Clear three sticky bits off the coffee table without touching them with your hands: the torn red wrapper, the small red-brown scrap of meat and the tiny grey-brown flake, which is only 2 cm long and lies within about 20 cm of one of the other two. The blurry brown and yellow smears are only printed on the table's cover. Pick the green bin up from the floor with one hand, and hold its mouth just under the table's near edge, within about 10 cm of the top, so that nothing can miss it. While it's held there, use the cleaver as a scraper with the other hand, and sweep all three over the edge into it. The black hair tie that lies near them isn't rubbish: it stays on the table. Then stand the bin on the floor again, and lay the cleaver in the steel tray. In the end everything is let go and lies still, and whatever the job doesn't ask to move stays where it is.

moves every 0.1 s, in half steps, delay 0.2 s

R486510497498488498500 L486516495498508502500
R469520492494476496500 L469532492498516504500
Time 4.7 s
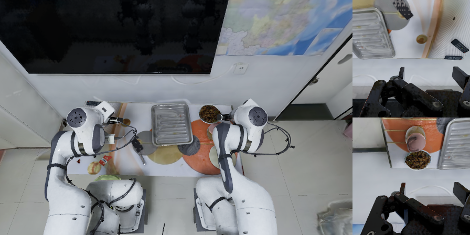C558 R574713379500585552400501499088e556675227 L419716374500587549400501499088e430676223

R457526491492468497491 L453546489496524504500
R455524489492464495491 L451548487496526504500
R476516494494478496493 L471530492498516502500
R476516496494480496496 L472530494498516502495
R469522492493470492500 L461540493496522506495
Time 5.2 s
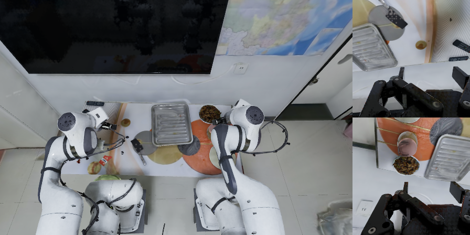C558 R565718377492588546403504475079e563675228 L410725371506589546401498516088e427676223

R472516494494478496500 L465536492498516502495
R474516494494480498495 L468532494498516502500
R469522492492472495495 L463538491496522506500
R470516496494478496500 L467534492496516502500
R472514496496478498495 L468530496498516502500
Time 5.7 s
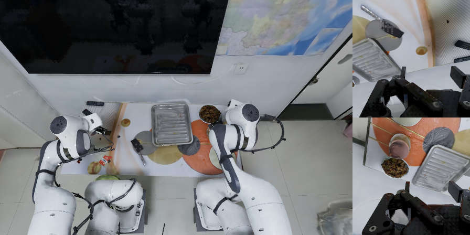C558 R558723375487591538411507454071e569673230 L402734368510590542405495532082e423675224

R469520492494470494495 L461538491496522506500
R472518494494480496500 L463534491498516502500
R472516498494480496495 L468530496498516502495e472498508
R469520492494470494495 L461538493496522506495
R471518492494478496500 L465532492496516502500
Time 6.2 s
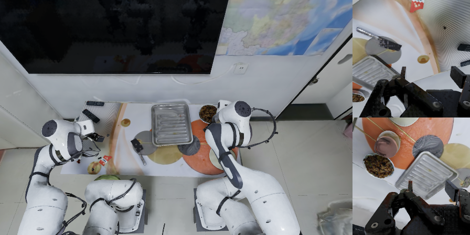C558 R550728373483594530424506436064e576670234 L393743366514591538412494547082e419673227

R472516498494480498495 L468530494498516502500
R470518494494470494495 L461540489496522506500
R472516494494478496500 L465536492498516504500
R472514498494480496500 L468530494498516504500
R471518492494472494500 L463538485496522504500
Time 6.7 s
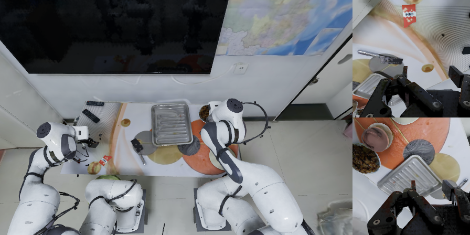C558 R542733371481596520442505419054e580666240 L384753363517593532422493562077e413671231

R472518494494478496500 L465536486496516502500
R472516498496480496493 L471532488498516502494
R470518494498472494493 L468540478498522506494
R469518492498478494494 L466538476498516504500
R472516498498478494500 L470534478500514504500
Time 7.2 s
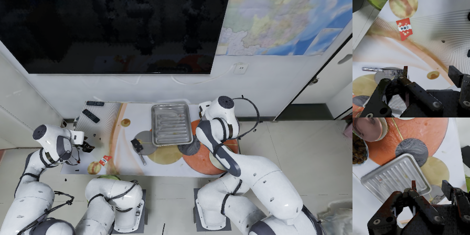C558 R535738369482598511461503408050e583662247 L377762359519594527433492574074e408670234

R474518494499472492500 L472540472498520506500
R472518494498478494500 L474540474498516502500
R472518498502480494500 L474536472500514502500e485514493
R470518496501472492500 L475540464498518506500e489514491
R470518496501478492500 L480534465498514504500
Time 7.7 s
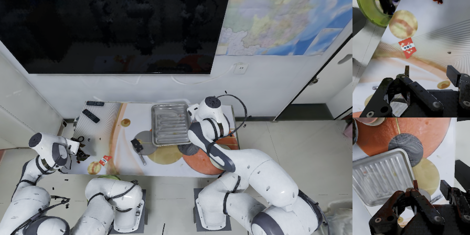C558 R527743367486599506482503402047e585658255 L370772352520595523445491583071e406671235

R470520498501478492500 L483530463500514502500
R472520496503472492500 L483536457500518504500
R472518494502478494500 L483534461500512504500
R472518498502478494500 L487532459502510504495
R470520496503472492500 L489534453500514504495
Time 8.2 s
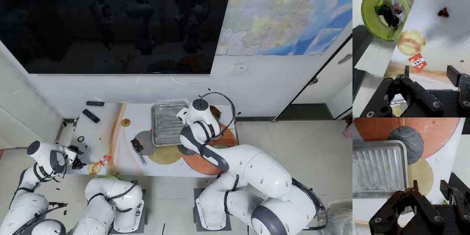C558 R519748366492600505506505400047e584656261 L365781342520596519458491590071e405673233

R470516496504480494500 L491530459500510502495
R472518496504480494500 L491528459502510504500
R472520496503472492500 L491532455500514506500
R470520494501478492500 L491530457502510502500
R470520498501478492500 L491530457502510502500e514518477
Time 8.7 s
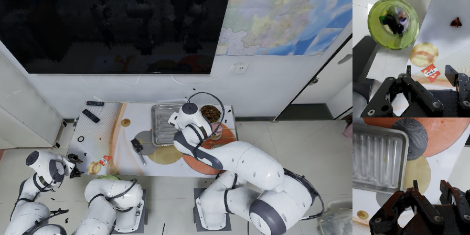C558 R512752364497600506528506404047e582653267 L362789330519597517469489594066e408675229

R470518498503472492500 L491532453500514504500
R470516494504478494500 L493528458500510504500
R472520496502478494500 L491528457502510504500
R472518498501472492500 L491532451502514504500
R470518496502478494500 L491530459500510502500
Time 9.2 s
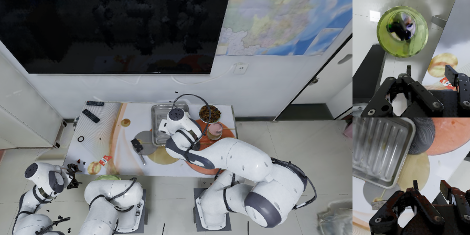C558 R504758362502600507549505413047e577650274 L360797318518597516478488597066e412678225

R470518498504480494500 L489528457502508504500
R470518496506472494500 L489532453500512504500e511518483
R470518494504478494500 L491530457500510502500
R470520496504478494500 L491530457502510504495
R468520500506472494500 L489532453500514504495
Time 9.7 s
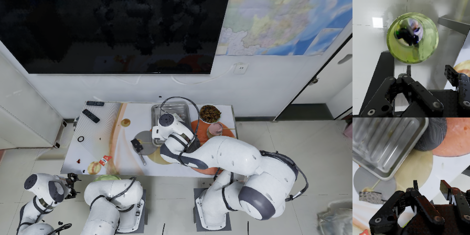C558 R497763361507599511568503427047e572648279 L358805306518597515488487599066e415681222

R468518494506478496500 L489530457500510504500
R470520496506478498500 L489528457502510504500
R468518498508472497500 L491534453500514504500
R472518494506478498500 L491530457502510502500
R472520494506478498500 L491532461502508504500
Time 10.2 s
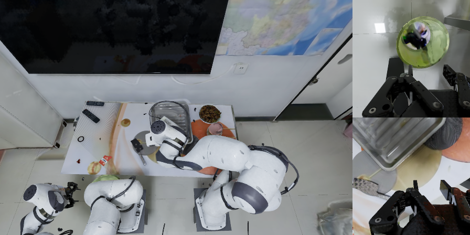C558 R489767360508598517583503445047e567647284 L356812295517598513500487599060e418684219

R466518498508472499500 L493540456502512504500
R470520494508478499500 L493536462502510504500
R472522494508478499500 L494542470504508504500
R468520496510472499500 L496550470502510504500
R472520494508478499500 L498546474502508504500
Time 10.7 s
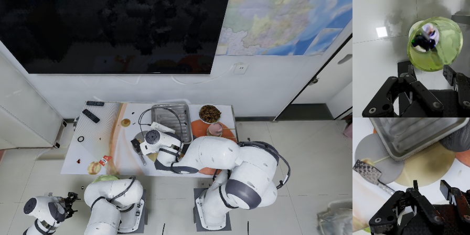C558 R481772358505597525593504465047e561646287 L354821283516598513509485599060e420689216

R472522496506480500500 L499550482506506504500e500546478
R466518498510472501500 L505558486506506504500e500552478
R470518496508478501500 L505554490506504502500
R474520496506480500500 L506556498506502504500
R466518496508472499500 L508556501504502504500
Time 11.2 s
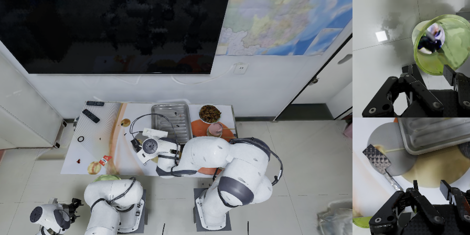C558 R473777356498595532599506488047e556646290 L355835278514598516515482597060e419697212

R468518494508478499500 L508552503
R472522498508478501500 L511556507506500502500
R464518498510472499500 L510558505506500504500
R470520494508478501500 L511552509508500503500
R470520496508480499500 L511554509508500503500
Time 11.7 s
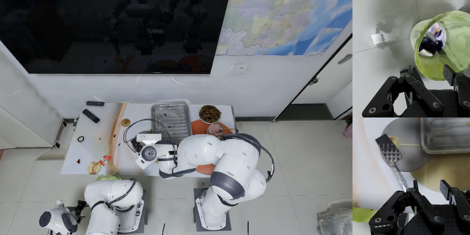C558 R465782355491592537599505511047e549647294 L359848278513597520516478596060e418709208

R464518496510472501500 L510556505506500504500
R470518494506478502500 L511550507
R474520500504482502500 L509550509506500502500
R474512498506480500500 L506542504504502502500
R474516494506480500500 L508544505
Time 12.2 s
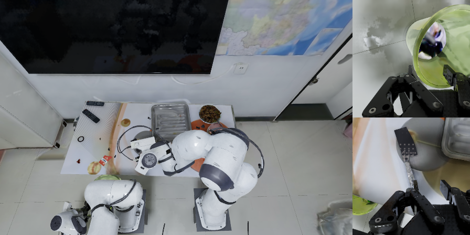C558 R458787353483590541595504532047e542649300 L362862281511596527516472595060e419722206

R480514497506486500500 L507534508504500504500
R482508497504488502500 L502526504
R484506497504490502500 L502522502502500502500e490512503
R486508497502492500500 L502520504e488510503
R488508499502492500500 L500516504502500502500
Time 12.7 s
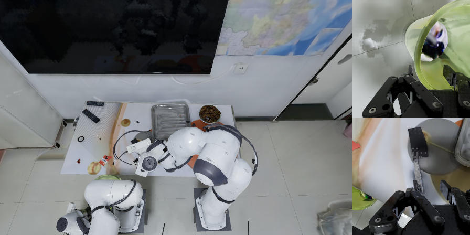C558 R453790352477588542589501545047e538650304 L365870282510595529517469594060e419729206

R488506499502492500500 L500514502
R490504499502494502500 L504516502504500502500
R490506499502494502500 L504516502
R492504497 L500512502e490506503
R494502498 L498504502e488498503
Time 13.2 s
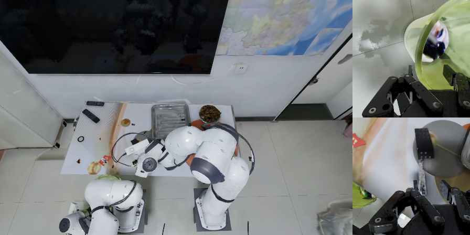C558 R450792352474587542586500551047e536651306 L366874282510594531517467593060e418732206

hold
hold
hold
hold
hold
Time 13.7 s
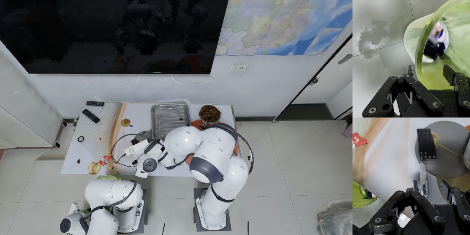C558 R449792351474587542585501552047e534652307 L366875283510594532518467593060e417733207

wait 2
R496520506 L499518492
R495538512500498498500 L497536486
R491552517500496498495 L498548498
R491546517500498500495 L501546514
R491542517502498502495 L501542518e473532512
R493542517 L499540512e469526512
R493540515 L499540512
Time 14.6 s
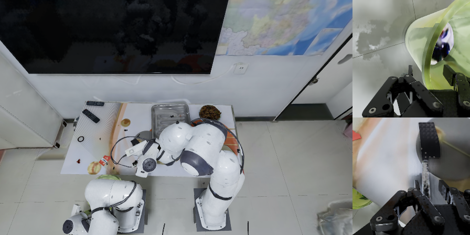C558 R448802354474587542584500554042e527657314 L366884282510594532517466593060e416739207

R493532511 L501540516
R495522508 L503540514
R496518506 L503538512
R498510504500500500492 L498522506500498500489e479512509
R498504502500500500492 L498508502500498500489e472496508
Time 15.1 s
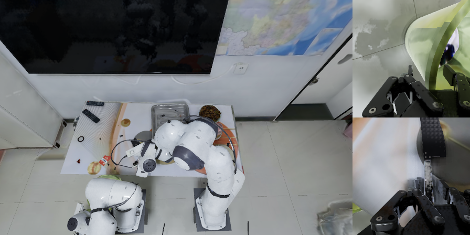C558 R447811357473587542584500554041e521662320 L367893285510594532518467593060e411746210

R498498502500500500461 L498500500498500500460
R500500502500500500467 L498500500498500500460
R502500502500500500470 L500502502500500500460
R502500500500498500479 L502502500500500500462
R502500500500498500484 L500502502500500500471
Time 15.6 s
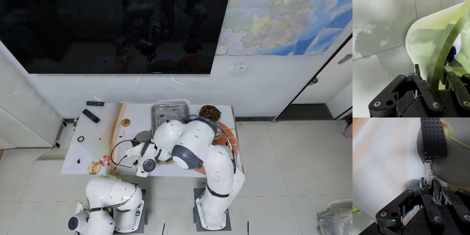C558 R446812357473587542584500554019e520663320 L367895286510594532517467593033e407747211

R500500500500500500484 L500502502500500500480
R496470502500502500484 L500496500500500500480
R492440505498504500490 L500490500500500500480
R494438504 L500488500
R483452513494508500490 L500484500
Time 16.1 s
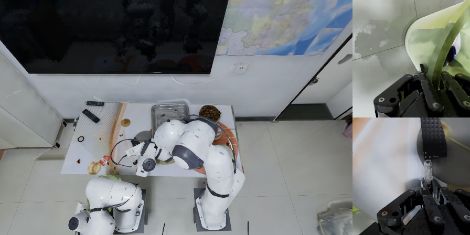C558 R445809357473587542585500553017e521662320 L367895286510594532517467593020e408747211

R465466520488514501490 L498484500
R450452530486514503490 L498482500e492482499
R473468518492508501490 L498486500e492484499
R475470516492510501490 L498486500
R463464523488516501490 L500486504
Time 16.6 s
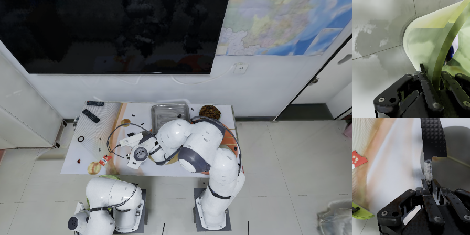C558 R438796362475589537589506545017e526658316 L367893286510594531517467593020e408745211

R448452532486516501490 L500482504
R467470518492510501490 L500484502
R469474516490510501490 L498484502
R462466525488514501490 L500484504
R448450534486516501490 L500480504
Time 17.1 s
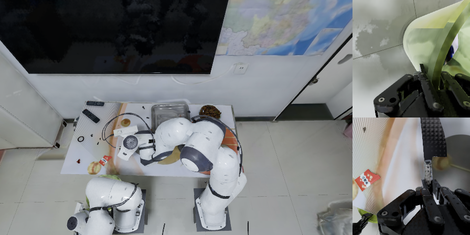C558 R430788368478592532594511532017e528658317 L367891285510595531517468593020e407743211

R463468519490510501490 L500484502
R469474516490510501490 L498484502
R462466527488516503490 L498482504
R456460525488514501490 L498480504
R477480510488532507490 L500478500
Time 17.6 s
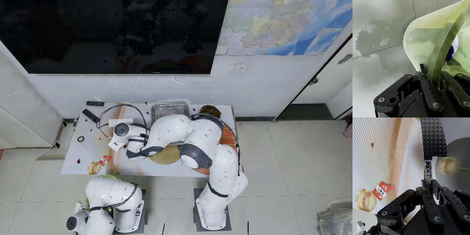C558 R420779374480595525597516518017e527659320 L367889286510594531517467593020e407741210

R496500500487556513490 L500478500
R502502500487578519490 L500476504
R500496498483592521490 L500474504e516486493
R500496498483596521490 L500476504e516486493
R500498498481594521490 L500474502
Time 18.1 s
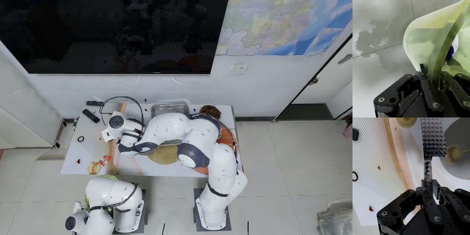C558 R416776377481596521590526466017e524661321 L367885286510594531517467593020e408738210

R498498500483594521490 L500476500
R498496500484594523490 L500476502
R498496500483594521490 L500476504
R500496498481594521490 L500476504
R500496500481596521490 L500474502
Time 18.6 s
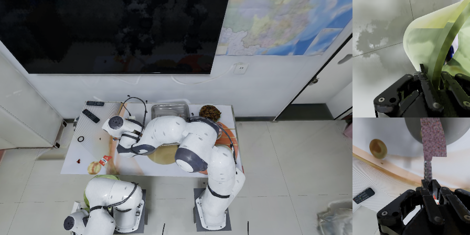C558 R416776377481596522521526406017e522660317 L367881286510594531517467593020e410735209

R500496498483596521490 L500474502e518486493
R500498498483594521490 L502476504e522488493
R500498498483594521490 L500476504
R500496500484596523490 L500478502
R500496500483596521490 L500476502
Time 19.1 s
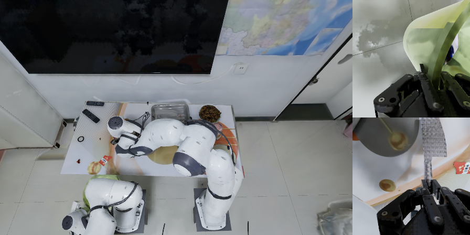C558 R416776376482596522433504426017e521660314 L367877286510594531517467593020e412732208

R500496498481594521490 L500474504
R500496500481594521490 L500476504
R498496500482594523490 L500476502e518488495
R498498498483594521490 L500476502e522488494
R498498498483594521490 L502474504
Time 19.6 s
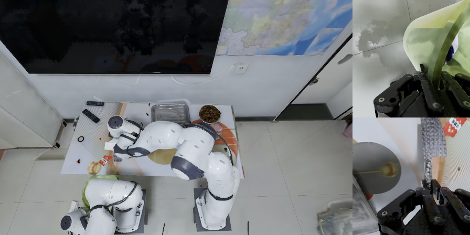C558 R416776376482596521403479509017e519660311 L367873286510594531517467593020e413729207

R500498500483596521490 L502476504
R500498500483592521490 L500478502
R500498500483586521490 L500478504
R498498498489554513490 L502482504
R498498500493542511490 L502482504
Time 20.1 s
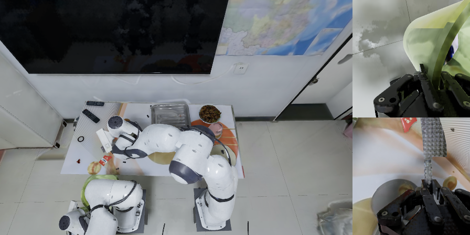C558 R416775376482596522453472584017e517660308 L367868285509594531517467593020e416727207

R498498500491554513490 L500480502
R496498500493540509490 L500482504
R496498498498512504490 L502486504e512496497
L500492504e512500497
R500496502 L500494504
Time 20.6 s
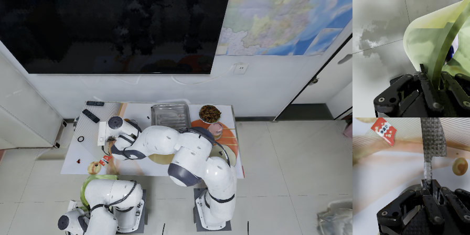C558 R416776376482596522493477597017e516660306 L367866285510595531517468593020e416724207

L500494506
L500494506
L500496504
hold
hold
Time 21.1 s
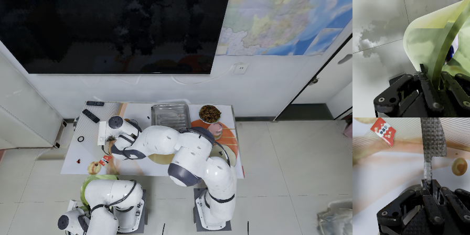C558 R416775376481596522493477597017e516660306 L367865286510594532517467593020e417724206

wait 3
R481504493488504503490 L479480509500496500490
R463510485476508506490 L459462519502494500490
R447514482466510506490 L446450524500494500490
R443516482464510506490 L451454523500492498490
R463508487478504504490 L471476514
R463506487478504506490 L471474514502496498490
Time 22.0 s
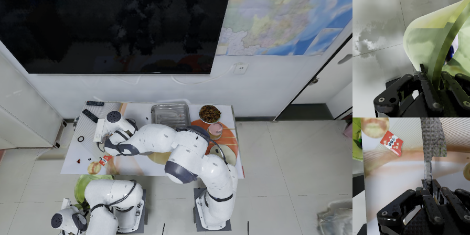C558 R409777373478597507500493600017e513663310 L359857290508594533513466593020e415721207

R456510477470510508490 L463466515500494498490
R463508487476506506490 L463468515
R463510493476506506490 L467470516498496500490
R454508475470510506490 L465468518502492498490
R461506485476506506490 L467472514502494500490
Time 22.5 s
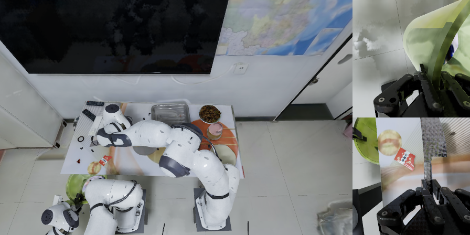C558 R400780370473596488506514599017e508670316 L350850294507594534509465593020e412718208

R461510493478504506490 L467472514500496500490
R452506477468508508490 L463468519502494498490
R440508476461510509490 L463470517
R443516484463512509490 L484492503
R440510478464512508490 L504508498
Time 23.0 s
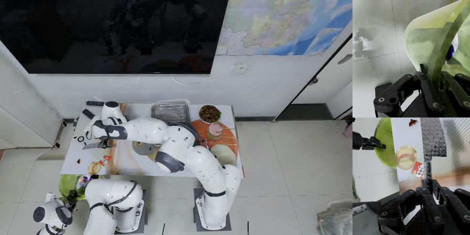C558 R389781364467588467512538592017e503679323 L341841298505593537504463593020e409716209

R438506474464510508490
R440508478463510509490 L496498502
R443510482463512511490 L496500502
R443514482463512511490
R440516476465510510490
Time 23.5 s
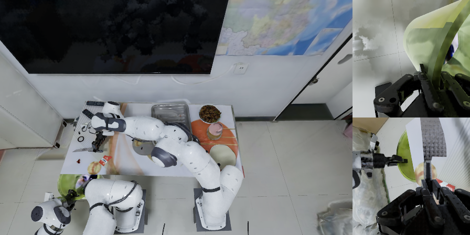C558 R375785359456571445518567573017e497696332 L341841298506593536503463593020e408716210

R457538485474506508490
R476558494484504505490
R486548495490504503490
R489536493494502502490
R493534492
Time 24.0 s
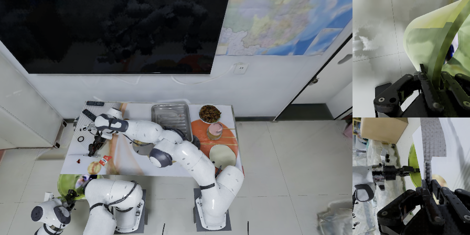C558 R365796354448555435518582555017e494716337 L341841298506593536503463593020e408717209

R495528480500498500490
R492520472
R491508457500494500490
R494504442498490500490
R496500438498488498490
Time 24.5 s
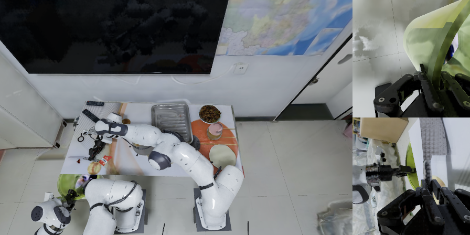C558 R363803349449555433517582554017e492721336 L341841298506593536503463593020e408717209

R498498442498490498490
R498498442498490498490
R498500440498490498490
R500500440498492498490
R500500438
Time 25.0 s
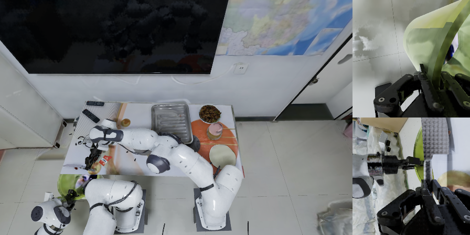C558 R362803334456555429513582555017e489719331 L341841298506593536503463593020e408717209

R500494444
R500488446500498500490
R500460478
R499442508
R502440522
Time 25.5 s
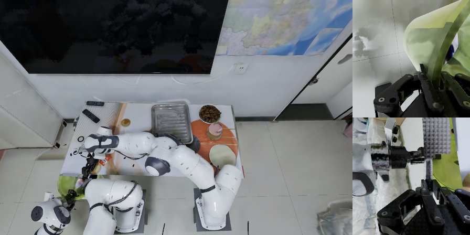C558 R362802319460555427512582556017e488713327 L341841298506593536503463593020e408717209

R505470510
R500482506
R501480512
R501474518
R503478514
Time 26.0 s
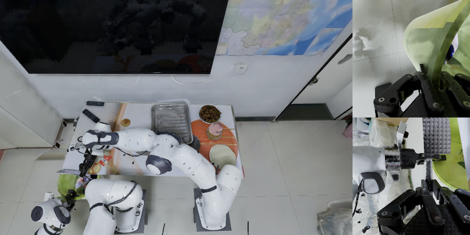C558 R361792322460555427512582556017e490708328 L341841298506593536503463593020e408717209

R501486510
R499488508
R501486508
R501484508
R501486508
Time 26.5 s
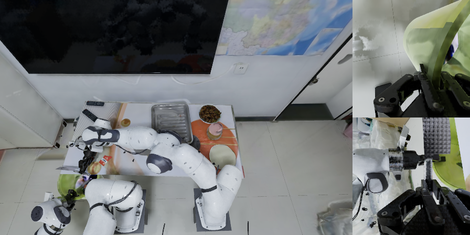C558 R362788325460555427512582556017e490707329 L341841298506593536503463593020e408717209

R500490506
R500496502
hold
hold
R512498527496506500490
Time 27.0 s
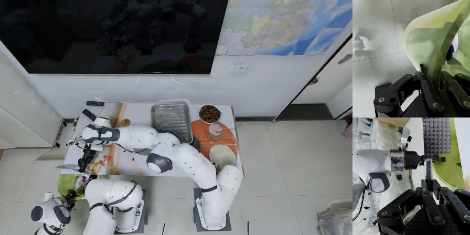C558 R362786326460555427512582556017e491706329 L341841298506593536503463593020e408717209

R526500554494510498490
R528498556494510498490
R525496548496508498490
R521498547496510498490
R530500562496512498490
R523498543496508500490
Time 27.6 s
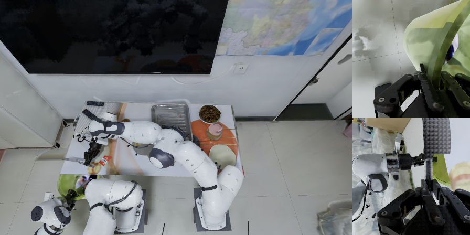C558 R367786338455554429518583552017e494704334 L341841298506593536503463593020e408717209

R519496537496506500490
R519498543496510498490
R531500568496512498490
R523496543496506500490
R516496533496506500490
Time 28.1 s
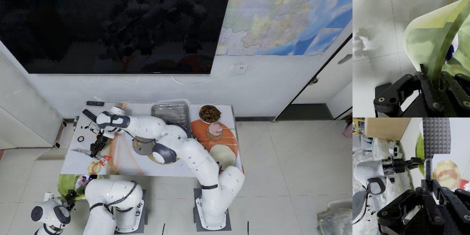C558 R374787352450553432524584548017e498702338 L341841298506593536503463593020e408717209

R517500545496510498490
R533500568496514498490
R525496542496508500490
R516498533496506498490
R515500541496508498490
